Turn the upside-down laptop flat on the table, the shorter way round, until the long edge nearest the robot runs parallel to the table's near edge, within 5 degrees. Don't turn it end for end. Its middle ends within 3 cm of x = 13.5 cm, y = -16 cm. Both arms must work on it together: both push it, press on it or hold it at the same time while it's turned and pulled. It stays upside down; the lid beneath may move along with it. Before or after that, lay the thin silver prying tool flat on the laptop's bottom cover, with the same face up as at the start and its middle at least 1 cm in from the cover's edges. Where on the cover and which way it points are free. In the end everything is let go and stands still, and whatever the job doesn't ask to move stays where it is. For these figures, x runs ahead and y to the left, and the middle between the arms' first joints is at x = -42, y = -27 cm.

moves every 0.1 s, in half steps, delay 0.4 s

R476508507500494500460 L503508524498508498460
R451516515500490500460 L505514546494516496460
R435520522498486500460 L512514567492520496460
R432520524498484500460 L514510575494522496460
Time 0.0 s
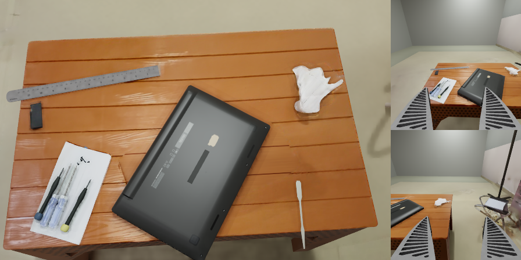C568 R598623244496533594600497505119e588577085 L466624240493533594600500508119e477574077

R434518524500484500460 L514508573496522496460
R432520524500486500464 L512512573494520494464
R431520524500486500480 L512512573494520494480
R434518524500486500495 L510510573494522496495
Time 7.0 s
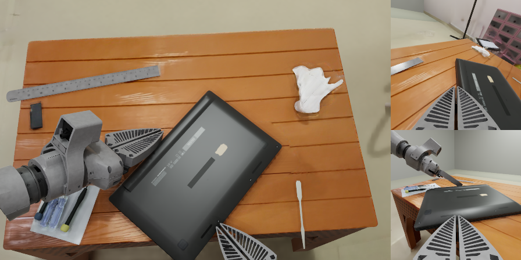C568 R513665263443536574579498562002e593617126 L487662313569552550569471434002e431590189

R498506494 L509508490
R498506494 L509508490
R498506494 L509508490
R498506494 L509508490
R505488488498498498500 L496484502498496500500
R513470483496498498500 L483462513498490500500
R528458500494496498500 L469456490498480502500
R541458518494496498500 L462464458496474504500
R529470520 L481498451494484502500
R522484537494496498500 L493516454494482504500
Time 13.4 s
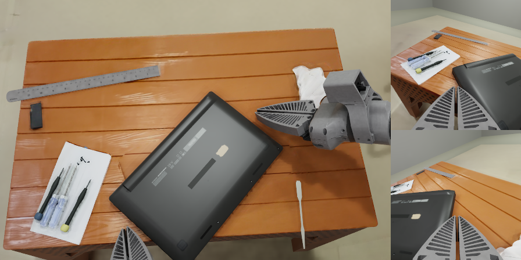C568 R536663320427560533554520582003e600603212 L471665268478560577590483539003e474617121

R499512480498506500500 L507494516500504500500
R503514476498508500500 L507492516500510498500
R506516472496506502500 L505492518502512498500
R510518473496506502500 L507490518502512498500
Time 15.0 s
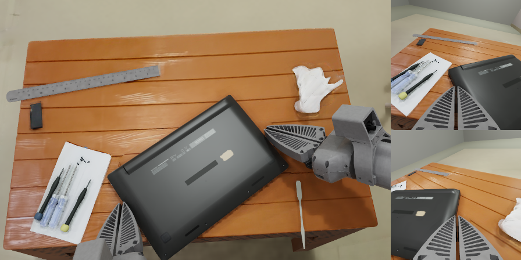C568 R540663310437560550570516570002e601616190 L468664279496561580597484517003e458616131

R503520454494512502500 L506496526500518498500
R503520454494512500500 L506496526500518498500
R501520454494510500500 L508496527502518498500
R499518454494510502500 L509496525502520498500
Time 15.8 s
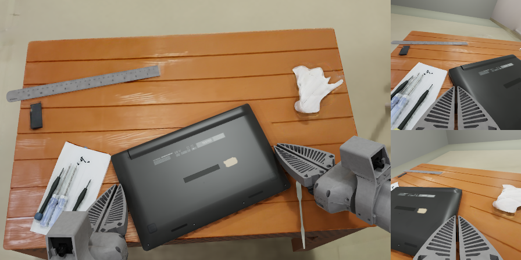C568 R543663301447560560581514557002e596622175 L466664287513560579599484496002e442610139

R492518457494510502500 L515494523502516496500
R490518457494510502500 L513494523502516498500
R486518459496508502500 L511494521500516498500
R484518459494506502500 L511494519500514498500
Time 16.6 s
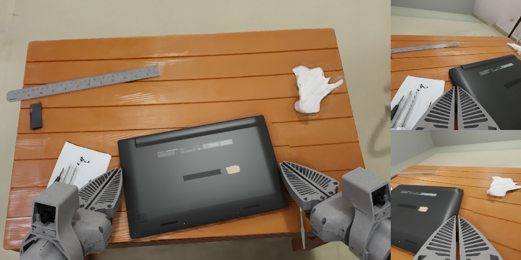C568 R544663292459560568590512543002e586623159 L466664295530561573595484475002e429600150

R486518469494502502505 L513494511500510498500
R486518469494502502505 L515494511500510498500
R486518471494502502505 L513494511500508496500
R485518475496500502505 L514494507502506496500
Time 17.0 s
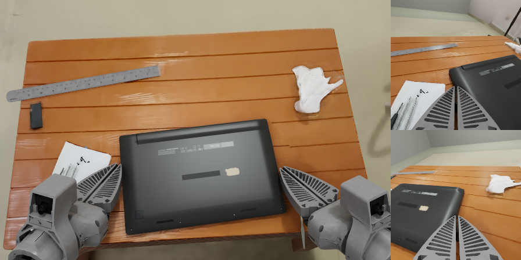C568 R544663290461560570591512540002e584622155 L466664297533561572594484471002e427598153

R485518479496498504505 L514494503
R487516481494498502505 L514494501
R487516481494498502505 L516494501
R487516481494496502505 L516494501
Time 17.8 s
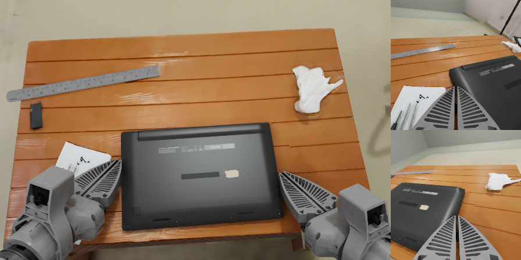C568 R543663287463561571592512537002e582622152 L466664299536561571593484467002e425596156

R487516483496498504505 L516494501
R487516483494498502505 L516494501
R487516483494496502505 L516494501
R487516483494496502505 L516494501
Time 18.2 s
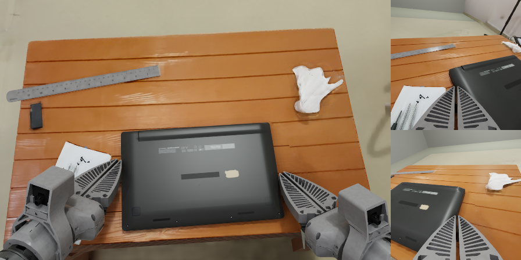C568 R543663287463561571592512538002e582622152 L466664299536561571593484467002e425596156

R487516483494496502505 L516494501
R487516483494498502505 L516494501
R487516483496498504505 L516494501
R487516483496498502505 L516494501
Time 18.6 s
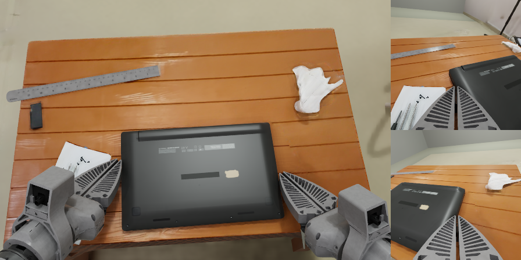C568 R543663287463561570592512538002e582622152 L466664299536561571593484467002e425596156

R487516483496498502505 L516494501
R487516483494498502505 L516494501
R487516483494496502505 L516494501
R487516483494496502505 L516494501
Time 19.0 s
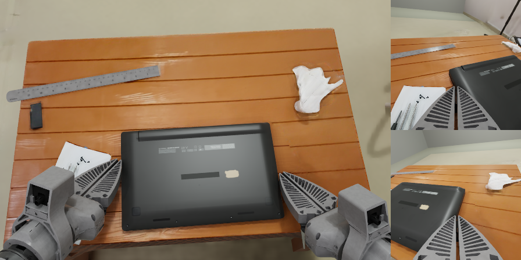C568 R543663287463561571592512538001e582622152 L466664299536561571593484467002e425596156

R487516483496496502505 L516494501
R487516483496498504505 L516494501
R487516483496498504505 L516494501
R487516483494498502506 L516494501
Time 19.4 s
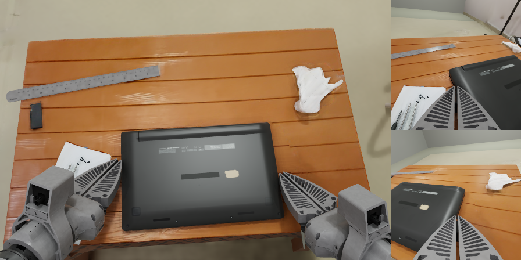C568 R543663287463561570592512538001e582622152 L466664299536561571593484467002e425596156

R489516485494498502506 L516494501
R489516483494498502506 L516494501
R489516483494498502506 L516494501
R489516483494496502506 L516494501
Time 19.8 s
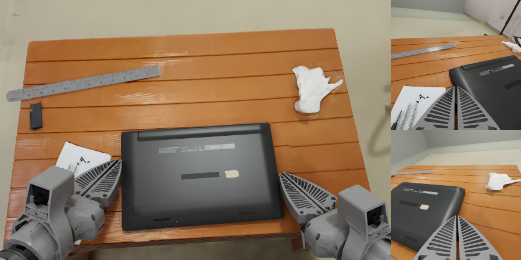C568 R543663287463560571592512538001e582622152 L466664299536561571593484467002e425596156

R504514494496496502506 L498492498
R522512503496498502506 L480490497
R526486503496500502506 L478484499
R526454503498500500505 L486480501
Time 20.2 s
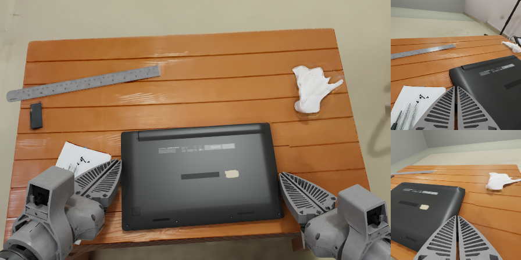C568 R543663287463561570592512537001e582622152 L466664299536561571593484467002e425596156

R520442503500490496506 L492468500
R520448503500482492506 L492462498
R522464505501474488509 L493462490
R520474505501468486507 L493466482
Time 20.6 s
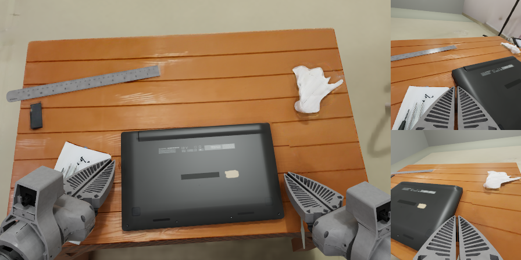C568 R547660287461562569591514539003e586622157 L463661298537560571592483466003e424594155

R524484505503468482510 L494472474500496502515
R522488503503468482507 L496478468502492502515
R514494497501468484509 L498482464504492502524
R518496497501472484506 L500486460504492502518
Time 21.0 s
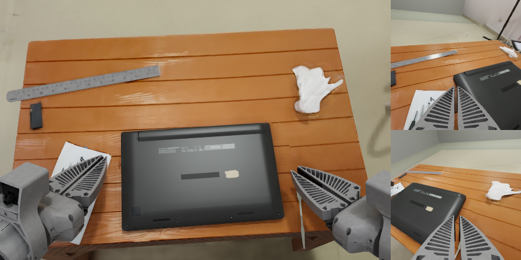C568 R548652287453564561583509555012e598622167 L460653297537560571593483466003e423592152

R516502495495494490500 L500488460504492502523
R512500499490508491500 L504498472502496500515
R502502494484518491500e587436581 L501496474502496500508
R510504495479526487500e586424603 L496484472504492500515
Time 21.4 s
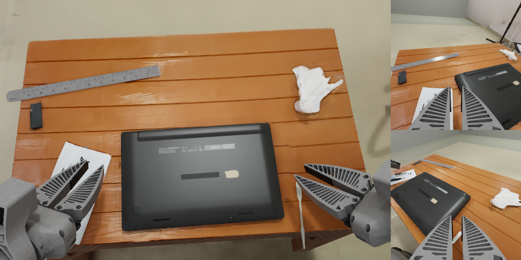C568 R551651285448569550570501572023e614619177 L458648291531558575595487471032e423593145

R527508492471538482500e562424614 L498484464504492500514
R537508482463546478500e533432614 L500488460504492500521
R544510472457552476500e569396624 L498488460504492502515
R550510465451556473500e612336643 L498486460504492502521
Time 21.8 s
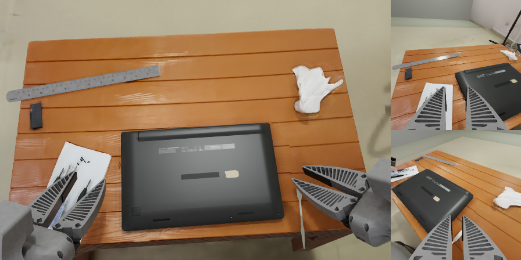C568 R548651285450571549572503570023e620615183 L457645286527556578596489475052e426595136

R566510466448562469500e633278660 L496484462504492502515
R606522470442574465500e626238670 L496484462504492500521
R653530493448576461500e606264634 L499492478502496500515
R685528519458574462500e587300595 L502498492500498500508
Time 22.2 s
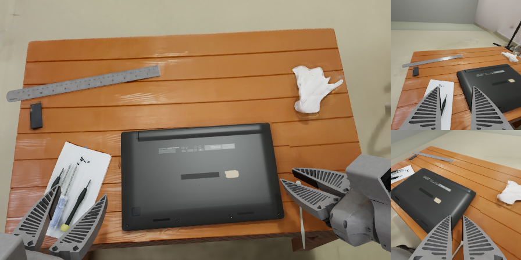C568 R540652283454576546576507564023e625606194 L456642278522554581598491480078e430596127

R678514536472564468500e565344558
R632494540479554475500e531364554 L499492486502496500500
R552472541489540485500 L496484474506494500514
R504474528489530489500 L494482466506492502514
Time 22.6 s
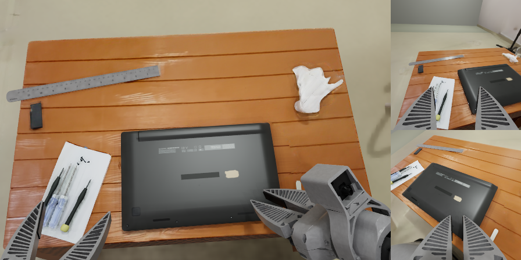C568 R536655273466587534584513552023e635586210 L455640274519554582598492483098e433595119

R497480520486528491500 L494484470504492502516
R495480520486528491500 L495486476504494500509
R497490510483528489500e441426549 L497492488502496500505
R497492510483528489500e435434544 L498498496
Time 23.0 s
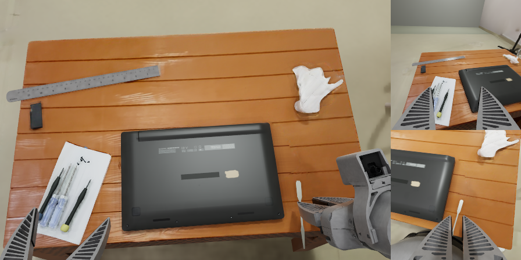C568 R553659273489596524597505522023e637564221 L454638269515552584599493486110e435595115

R493496514492516496500
R493504510
R500514498e490482505
R500516496e490476507
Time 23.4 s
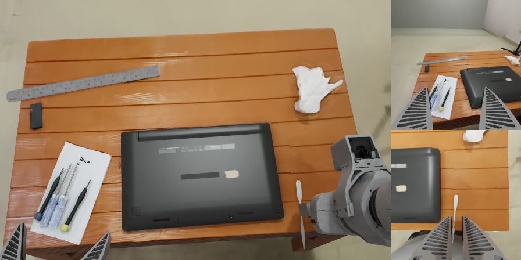C568 R553658273499599513600501504023e630552230 L454636266513551585599494489119e438594110

R496504504
R496504504
R500508498
R500510496e492488504
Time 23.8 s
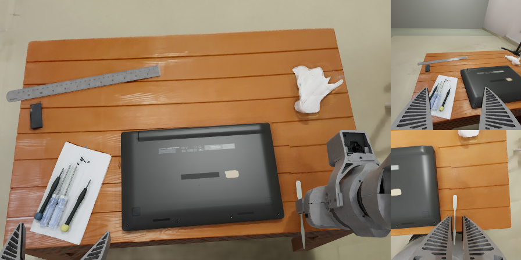C568 R552660273500599510600500500023e625548233 L454636266513551585599494489119e438594110

R500510496e490484505
R496498504
R498496504
hold
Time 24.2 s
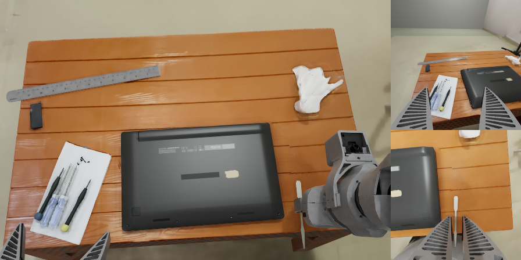C568 R552663273501599511600500500023e624546233 L453636266513551585599494489119e438594110

hold
hold
Re486472505
Re473446510
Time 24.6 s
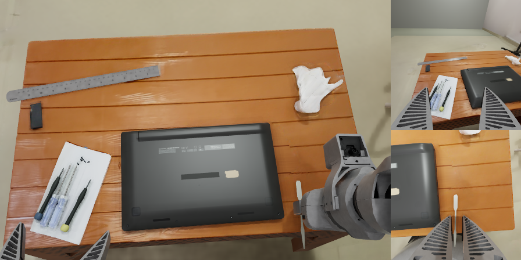C568 R552662273500599511600500500023e623543234 L453636266513551585599494489119e438594110

R495492510e461434512
R498494508
R504498506
R506502502
R506502500
R504502498
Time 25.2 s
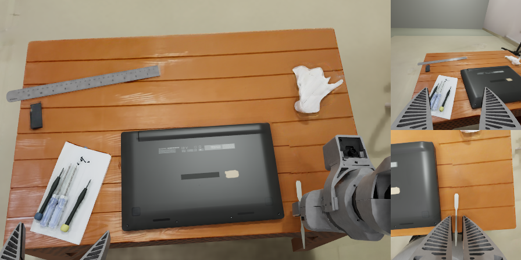C568 R551662273500599511600500500023e620537235 L453636266513551585599494489119e438594110

hold
hold
hold
hold
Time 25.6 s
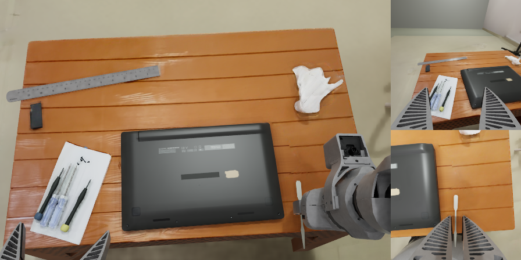C568 R552662273500599511600500500023e619535235 L453636266513551585599494489119e438594110

hold
Re512526499
Re526552494
R503508490e531570490
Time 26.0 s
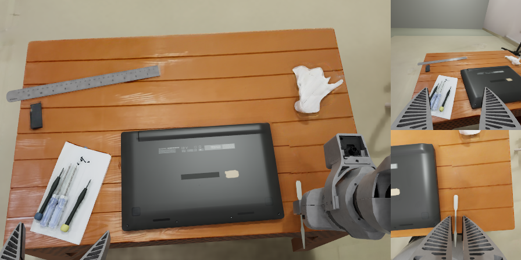C568 R552662273500599511600500500023e619536235 L453636266513551585599494489119e438594110

R505510486
R504506496
R504498504
R502496506
R502496506
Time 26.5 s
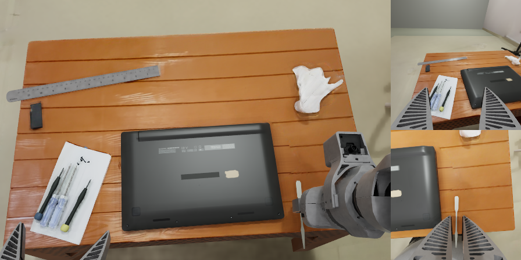C568 R551662274500599511600500500023e622541234 L453636266513551585599494489119e438594110

hold
hold
hold
hold
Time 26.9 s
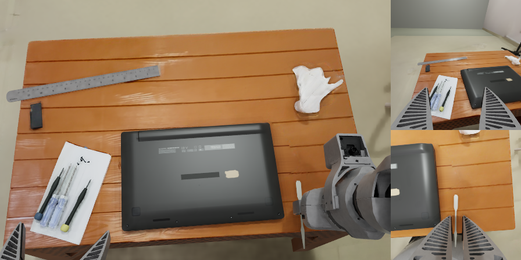C568 R552662273500599511600500499023e623543234 L453636266513551585599494489119e438594110

hold
R496502500
R492506500
R492506500
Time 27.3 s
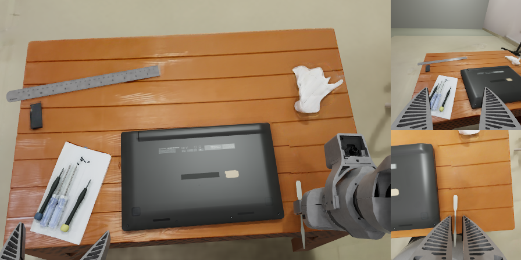C568 R552662273500599511600500500023e623544234 L453636266513551585599494489119e438594110

R496506502
R498506504
R500506506
R500506506e492492504
R498506506e492492504
R500502508
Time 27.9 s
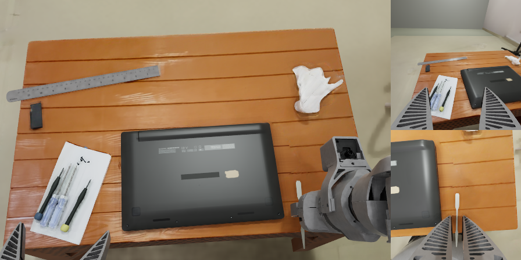C568 R551664272500599511600500500023e622544234 L454636266513551585599494489119e438594110

R500500500500500500500
hold
hold
hold
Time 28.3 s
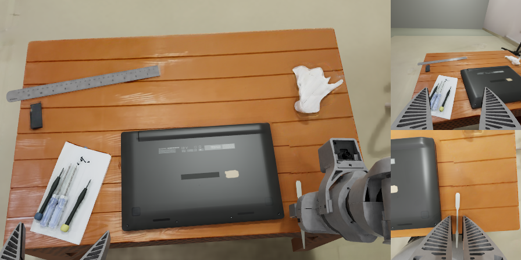C568 R550665272500599510600499500024e621544235 L454636266513551585599494489119e438594110

R500500500500500500490
R500498500500500500489
R500498502500500500495
hold
R500498502
R500500502
hold
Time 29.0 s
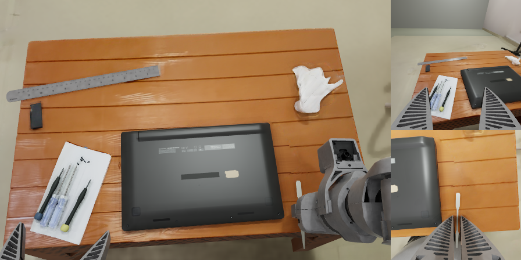C568 R551665272501599510600499501012e621544235 L454636266513551585599494489119e438594110

R500502502
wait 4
R500504500
R500504500
R500504498
R500504498
hold
hold
hold
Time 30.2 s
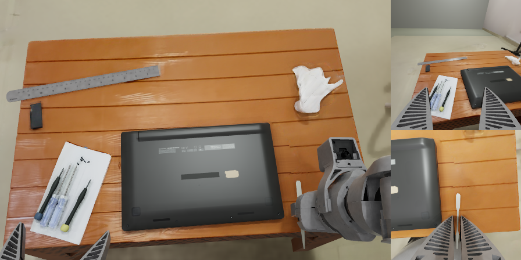C568 R550665273501599511600499501013e621544235 L454636266513551585599494489119e438594110

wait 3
R500504498500500500494
R500504498500500500494
R500500498
R502498502
hold
hold
R500498500500500500508
hold
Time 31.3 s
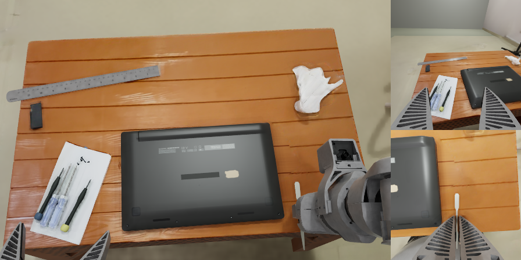C568 R550665272501599510600499501006e621543235 L454636266513551585599494489119e438594110

R500492502
R500486502
R500470502
R500456500
R492448506
R485448509
R490466507
R494484506
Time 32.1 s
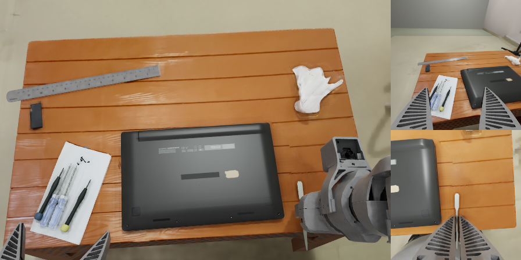C568 R551662272501600510600499500006e622542234 L454636266513551585599494489119e438594110

R498494502
R498496502
R496496502
R496496502
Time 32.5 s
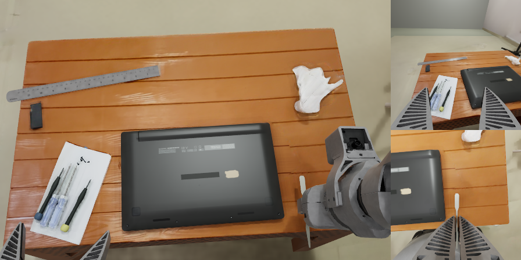C568 R550655273501599510600499500006e622538234 L454636266513551585599494489119e438594110

R498496502
hold
hold
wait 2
R479496511502494500500
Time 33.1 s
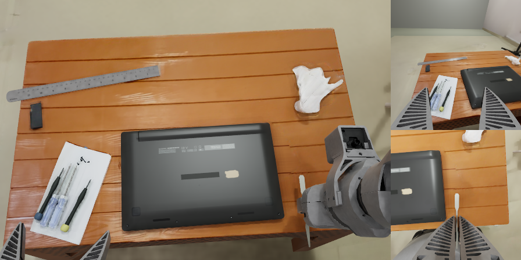C568 R549654273501599510600499501006e620538235 L454636266513551585599494489119e438594110

R459492522502488500500
R444494529502484500500
R438500528502482500500
R445502523502482500500
R443504523500484500500
R436506526500484500500
R443508523500484500500
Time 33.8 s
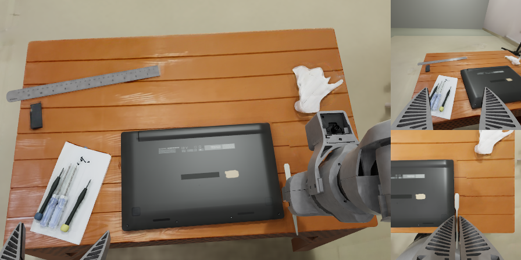C568 R542652278500599512600499508006e614539237 L454636266513551585599494489119e438594110

R449514517500486500500
R453514517500488500500
R457514514500488500500
R465514510500490500500
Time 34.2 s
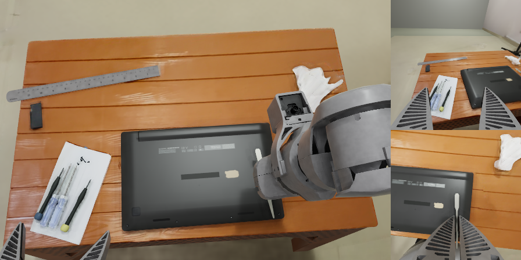C568 R529651285498599514598499520006e601542239 L454636266513551585599494489119e438594110

R474514504500492500500
R482518501
R486520499
R490520497
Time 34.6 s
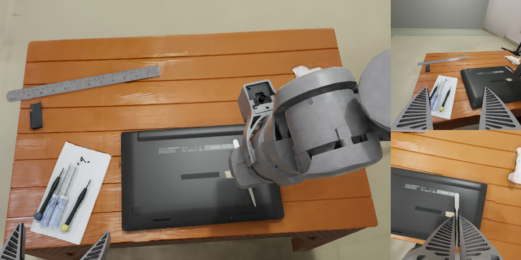C568 R522652290497599514596499527006e592546239 L454636266513551585599494489119e438594110

R490518497500498502500
R492518498
R494518498
R494518500498498500500
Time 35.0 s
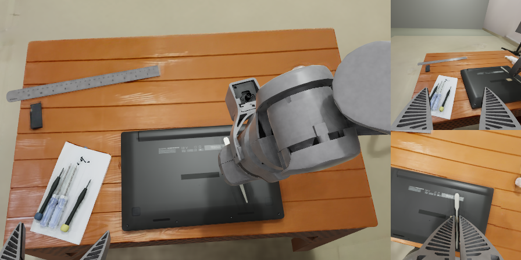C568 R519654291497599515596499529006e587548239 L454636266513551585599494489119e438594110

R494516498e486524495
R496512496
R502512492
R504508496
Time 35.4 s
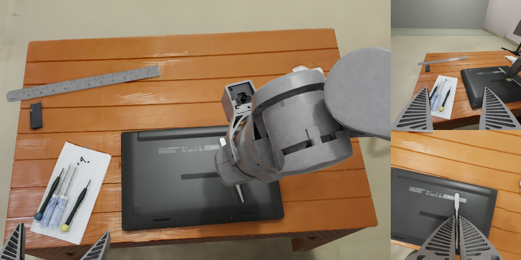C568 R518655291496599515595500530006e586550238 L454636266513551585599494489119e438594110

R502508496
R502508496
R502504496
R500502498
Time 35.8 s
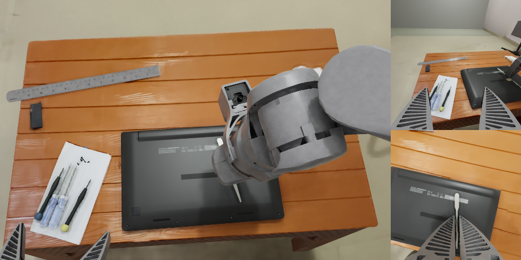C568 R517656291495599514595500530006e585552238 L454636266513551585599494489119e438594110

hold
hold
hold
hold
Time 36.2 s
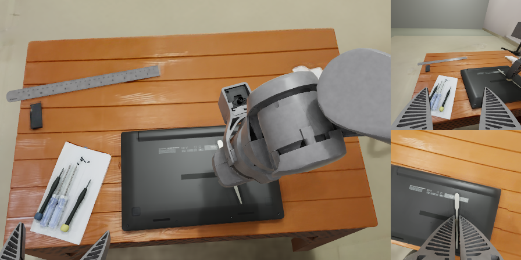C568 R517657291496599514595500531006e585552238 L454636266513551585599494489119e438594110

R500500502502500500518
R500500500500500500518
R502500500500500500511
hold
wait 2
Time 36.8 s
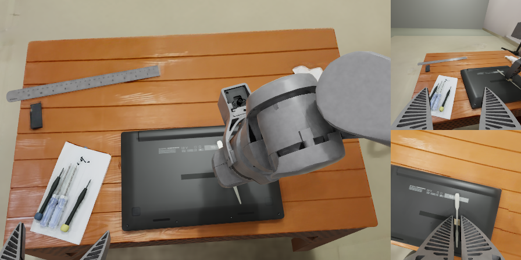C568 R517657291496599514595500530022e585553238 L454636266513551585599494489119e438594110

hold
R500490502
R500482502
R506454498502500500506
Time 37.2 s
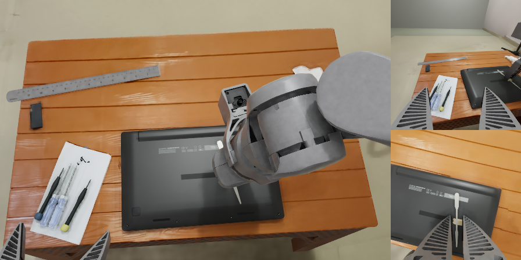C568 R517657291496599514595500531023e585552238 L454636266513551585599494489119e438594110

R511430491502500500506
R527412486508500502540
R541408480514500505540
R550406475516500505540
R553404477516502505540e593398477
